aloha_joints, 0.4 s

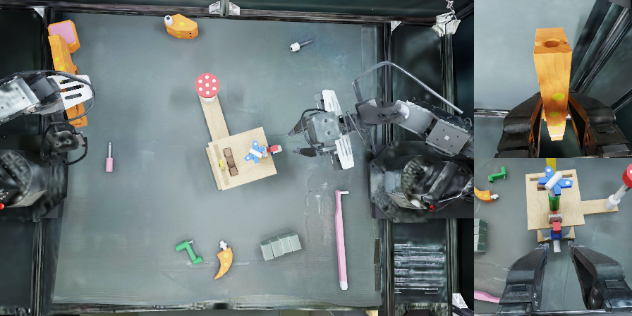R joints -35 -22 48 51 44 -79, 80 -148 166, -20 67 -71, 97 25 -3, 25. L joints 43 -22 52 16 53 108, 197 336 91, 24 8 -97, -26 96 1, 22. Camera 10 10 846, 5 -6 -100, 1 -100 6
[0.743, -0.381, 0.911, 0.287, 0.927, 1.878, 0.34, -0.611, -0.390, 0.831, 0.896, 0.771, -1.381, 0.40]

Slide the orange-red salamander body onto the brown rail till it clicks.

[0.737, -0.376, 0.901, 0.289, 0.928, 1.873, 0.00, -0.611, -0.390, 0.831, 0.896, 0.771, -1.381, 0.42]
